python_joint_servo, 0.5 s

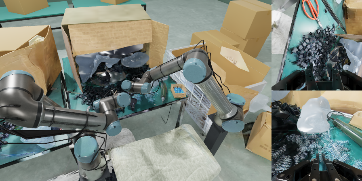R joints 137 -47 86 -118 -133 -73, 486 -37 26, 39 -58 -72, -83 -56 0, 10. L joints 1 -115 149 -126 -42 -13, 339 235 170, 75 0 -66, 64 26 72, 43. Camera -512 412 1005, 70 -27 -66, -36 -93 0
right.servo_j([2.383, -0.815, 1.507, -2.062, -2.321, -1.272])
right.gripper.move(0.010)
left.servo_j([0.026, -2.010, 2.603, -2.193, -0.730, -0.224])
left.gripper.move(0.043)

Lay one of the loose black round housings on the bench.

right.servo_j([2.387, -0.809, 1.499, -2.053, -2.319, -1.266])
right.gripper.move(0.000)
left.gripper.move(0.044)
